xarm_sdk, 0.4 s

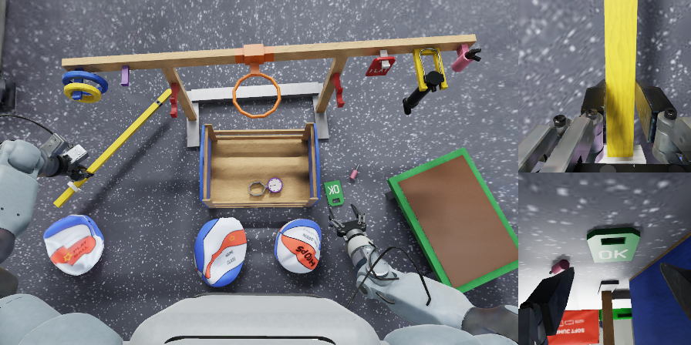R 316 -274 49, 75 14 -64, -18 98 0, 74. L 430 565 86, 12 -10 -99, -65 -76 0, 22. Camera 155 -8 1213, 24 1 -97, 0 -100 -1
right.set_servo_cartesian([315.6, -273.6, 49.1, -179.9, 49.9, -169.6])
right.set_gripper_position(621)
left.set_servo_cartesian([430.2, 564.9, 86.3, -180.0, -9.3, -40.6])
left.set_gripper_position(184)

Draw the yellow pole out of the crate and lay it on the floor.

right.set_servo_cartesian([315.6, -273.7, 49.0, -180.0, 49.9, -169.6])
right.set_gripper_position(622)
left.set_servo_cartesian([457.6, 511.8, 62.7, -180.0, -9.6, -32.0])
left.set_gripper_position(3)
